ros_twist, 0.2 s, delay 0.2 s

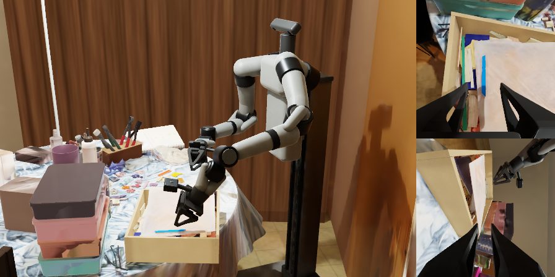R 410 101 153, 51 82 -27, 16 22 96, 20. L 548 394 119, 50 -33 -80, -32 -93 19, 55. Camera 880 1658 856, -30 -89 -34, -95 32 0

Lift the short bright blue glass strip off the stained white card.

right_twist: {linear: {x: 0.002, y: -0.008, z: 0.004}, angular: {x: 0.00, y: 0.00, z: 0.00}}
right_gripper: {position: 0.021}
left_twist: {linear: {x: -0.005, y: -0.005, z: -0.008}, angular: {x: -0.06, y: 0.01, z: 0.01}}
left_gripper: {position: 0.055}
